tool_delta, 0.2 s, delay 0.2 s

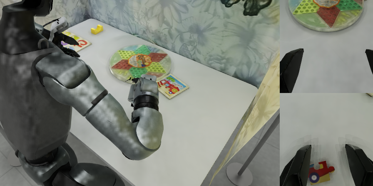R 23 551 498, 13 85 52, 96 1 -27, 43. L -242 452 707, 79 58 19, 25 -1 -97, 81. Camera 579, 0 70 72, 100 0 0

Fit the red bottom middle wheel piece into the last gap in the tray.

R477493484511502481501 L500500500500500500501
